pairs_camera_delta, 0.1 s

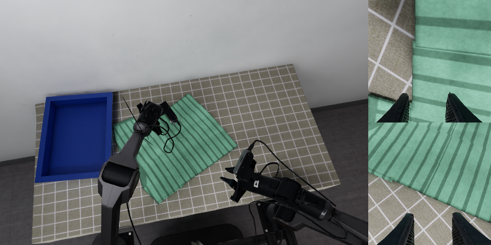R 143 176 855, -61 -6 79, 49 -81 32, 28. L -148 -1 1068, -18 17 97, 59 81 -3, 27. Camera 1036, 0 -38 -93

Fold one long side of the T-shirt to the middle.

R: position x=+0 y=+0 z=+0 grip=+1 | L: position x=-4 y=+3 z=+3 rotation rx=-0.4 ry=-0.2 rz=+0.4 grip=+1
